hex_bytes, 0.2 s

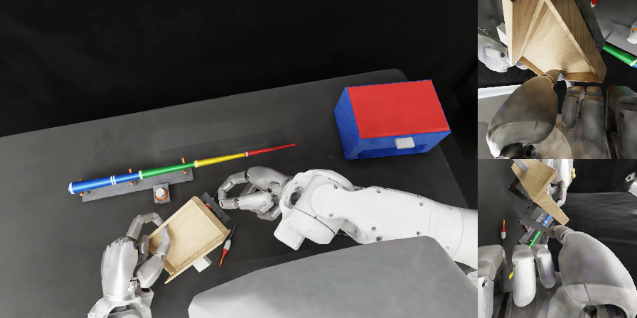R -39 678 201, -89 39 -25, -11 -71 -69, 0, tips -34 -91 189, -33 -95 188, -19 -77 100, 0 -79 94, 19 -84 81. L -152 715 161, 63 26 73, -67 -29 69, 4, tips -37 91 190, -36 101 190, -17 76 101, 2 78 95, 22 81 85. Camera 875, 0 92 39, 100 0 0

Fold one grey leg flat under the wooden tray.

8547AA8CE6D47C9812FFF8008008008008008008008008008008008008008008007FE805800800800800FFF800800800800800800800800800800800800800800800
